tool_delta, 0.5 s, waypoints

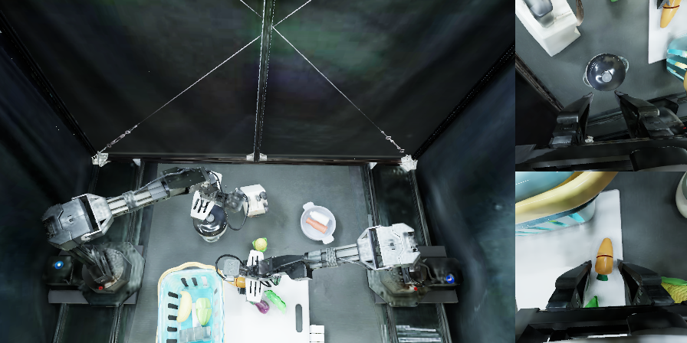R -4 1182 189, -45 89 -4, 8 9 99, 49. L -119 1061 402, 0 100 0, -29 0 -96, 40. Camera 1210, 4 89 45, 100 -4 0

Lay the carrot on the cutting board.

R518500464500500500501 L500500500500500500501
